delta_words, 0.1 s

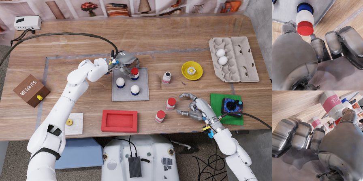R 218 969 315, -82 54 22, -26 0 -97, 63, tips -58 -127 233, -54 -202 234, -19 -137 131, 1 -142 128, 18 -151 119. L -8 967 500, 17 98 -5, 32 0 95, 48, tips -83 136 223, -83 194 223, -42 139 132, -21 145 131, -2 149 119. Camera 1036, 0 93 37, 100 0 0

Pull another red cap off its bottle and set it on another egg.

R right 0 tipaway 0 open 3t500499500i500500500m500500500 L left 1 down 1 near 2 tipaway 0 open 3t500500500i500500500
